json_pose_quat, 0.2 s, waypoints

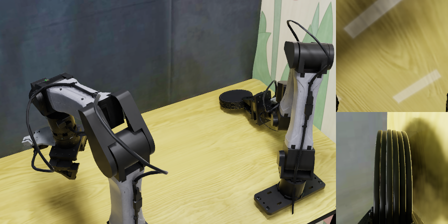R 353 -345 45, 94 8 -34, -34 -1 -94, 24. L 273 263 137, 9 -10 -99, 81 -57 13, 86. Camera -488 415 905, 68 -37 -63, -48 -88 0
{"right": {"position": [0.353, -0.345, 0.045], "rotation": [0.429, -0.597, 0.559, -0.384], "gripper": 0.024}, "left": {"position": [0.273, 0.263, 0.137], "rotation": [0.065, 0.886, 0.460, 0.019], "gripper": 0.086}}

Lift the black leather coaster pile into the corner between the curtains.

{"right": {"position": [0.354, -0.344, 0.043], "rotation": [0.429, -0.598, 0.558, -0.384], "gripper": 0.053}}
